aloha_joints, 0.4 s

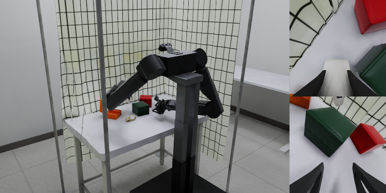R joints 26 5 21 -111 32 -1 22, 288 -91 62, 90 15 -40, 34 -82 46, 52. L joints 44 -21 -59 83 41 -7 -62, 497 21 110, 36 -37 -86, -83 -56 -10, 31. Camera -1073 1159 834, 72 -61 -34, -64 -76 0
[0.769, -0.364, -1.038, 1.457, 0.722, -0.119, -1.084, 0.31, 0.460, 0.082, 0.362, -1.940, 0.566, -0.015, 0.377, 0.52]

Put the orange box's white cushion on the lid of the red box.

[0.744, -0.292, -1.015, 1.491, 0.682, -0.079, -0.952, 0.27, 0.460, 0.082, 0.362, -1.940, 0.566, -0.015, 0.377, 0.52]
